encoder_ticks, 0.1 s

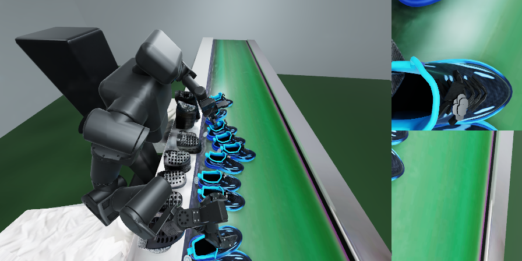R joints 25 -11 -32 -155 -3 72 43, 370 -328 209, 77 23 -59, 26 -96 -4, 108. L joints 3 63 -31 -135 113 8 81, 304 267 74, 31 16 -94, 46 -89 0, 13. Camera 242 -412 782, -9 65 -75, 99 13 0
2335,1920,1689,289,2010,2869,2533,108,2086,2769,1691,512,3331,2139,2973,13

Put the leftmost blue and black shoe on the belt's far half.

2335,1920,1689,289,2010,2869,2533,108,2071,2851,1741,466,3420,2122,2978,0
